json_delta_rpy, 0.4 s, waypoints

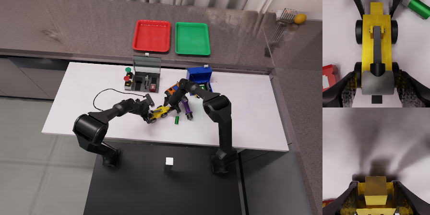R 308 2 33, -24 40 -88, -86 -52 0, 43. L 247 107 85, 27 -42 -87, -86 -52 -1, 49. Camera -179 37 995, 46 0 -89, 5 -100 2

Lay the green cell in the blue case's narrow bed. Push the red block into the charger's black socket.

{"right": {"position": {"x": 1.0, "y": -20.9, "z": 30.9}, "rotation": {"roll": -0.7, "pitch": -1.7, "yaw": 1.1}, "grip": 0.44}, "left": {"position": {"x": -4.9, "y": 21.5, "z": 27.2}, "rotation": {"roll": 0.3, "pitch": 0.4, "yaw": 2.0}, "grip": 0.50}}
